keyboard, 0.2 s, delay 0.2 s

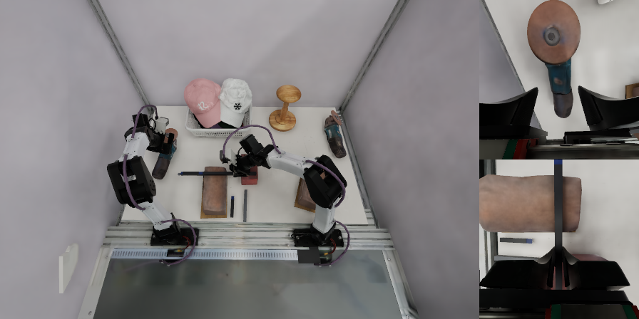R -33 881 447, -72 70 -2, -3 0 100, 14. L -392 864 573, 4 86 50, 97 8 -22, 86. Camera 964, -1 86 51, 100 1 0

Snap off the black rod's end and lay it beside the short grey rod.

R> x14 L> d14 r9 s9 k2 e9 l1 x6
